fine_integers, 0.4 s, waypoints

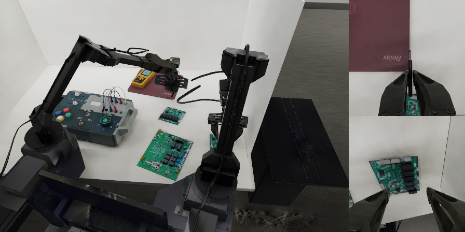R 280 -306 53, -16 -14 -98, 3 -99 13, 65. L 487 -17 62, 41 0 -91, 4 -100 2, 7. Camera -368 -282 819, 66 20 -72, 29 -96 0
27959,-30614,5295,29945,306,-2389,6495,48749,-1723,6212,30611,698,6597,703

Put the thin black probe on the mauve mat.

26450,-30555,4678,30747,1346,-893,6588,53268,946,5278,30728,344,6585,0
